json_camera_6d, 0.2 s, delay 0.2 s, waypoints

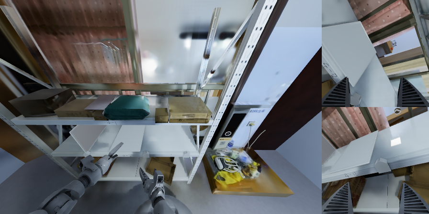R -97 466 666, -36 0 93, 89 30 35, 104. L -303 309 646, 20 -13 97, 45 -87 -21, 103. Base. Camera 838, 1 -84 -54
{"right": {"position": [-0.097, 0.466, 0.666], "rotation": [0.278, -0.955, 0.107, 0.890, 0.298, 0.345], "gripper": 0.104}, "left": {"position": [-0.303, 0.309, 0.646], "rotation": [-0.870, -0.480, 0.115, 0.451, -0.867, -0.211], "gripper": 0.103}, "base": [0.000, 0.000, 0.000]}

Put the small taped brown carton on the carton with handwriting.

{"right": {"position": [-0.097, 0.466, 0.666], "rotation": [0.278, -0.955, 0.107, 0.890, 0.298, 0.344], "gripper": 0.105}, "left": {"position": [-0.355, 0.186, 0.604], "rotation": [-0.464, -0.882, -0.076, 0.880, -0.449, -0.157], "gripper": 0.105}, "base": [0.000, 0.000, 0.000]}
